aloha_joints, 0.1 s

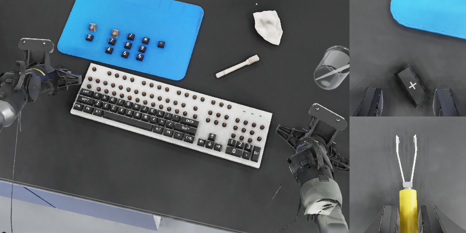R joints 9 116 -75 -38 28 59, 486 -280 47, 55 -21 -81, -32 -95 3, 13. L joints 6 124 -85 -3 23 2, 528 351 30, 56 4 -83, 11 -99 3, 37. Camera 114 -38 990, 36 8 -93, 21 -98 0
[0.101, 2.160, -1.489, -0.057, 0.404, 0.027, 0.38, 0.158, 2.030, -1.305, -0.661, 0.490, 1.028, 0.14]

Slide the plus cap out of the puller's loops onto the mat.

[0.034, 2.153, -1.466, 0.467, 0.354, -0.628, 0.37, 0.159, 2.038, -1.293, -0.668, 0.452, 1.035, 0.00]
